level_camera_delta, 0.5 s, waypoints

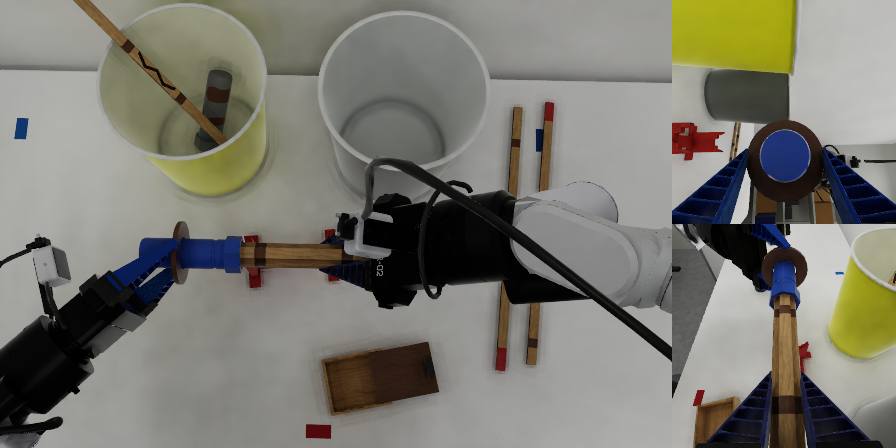R -10 820 164, -82 57 2, 2 0 100, 28. L -185 820 169, 71 -1 70, -1 -100 0, 74. Camera 1034, 0 97 24, 100 0 0

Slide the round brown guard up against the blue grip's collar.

R500500500500500500484 L538500499500500499487
